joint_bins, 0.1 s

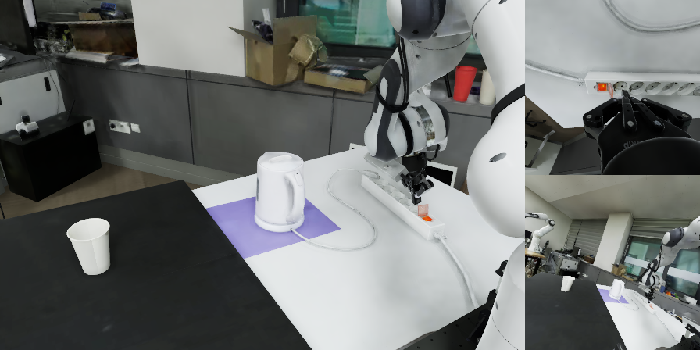R joints -20 52 -16 -101 -9 157 76, 524 -418 71, -6 -30 -95, 99 -16 -1, 0. Camera -142 438 650, 78 -44 -45, -49 -87 0

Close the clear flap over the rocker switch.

128 127 128 125 128 130 128 0
